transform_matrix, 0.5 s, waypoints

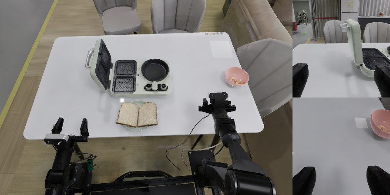R 304 -346 142, 81 -15 -56, -8 -99 15, 61. L 184 286 198, 100 -4 -1, -4 -100 -3, 83. Camera -109 -33 884, 51 1 -86, -1 -100 -2
right matrix: 0.577 -0.081 0.813 0.304 0.073 -0.986 -0.150 -0.346 0.814 0.146 -0.563 0.142; gripper: 0.061
left matrix: 0.013 -0.039 0.999 0.184 -0.033 -0.999 -0.039 0.286 0.999 -0.032 -0.014 0.198; gripper: 0.083

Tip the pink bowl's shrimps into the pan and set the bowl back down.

right matrix: 0.676 -0.106 0.729 0.390 0.092 -0.970 -0.227 -0.403 0.731 0.221 -0.646 0.150; gripper: 0.046
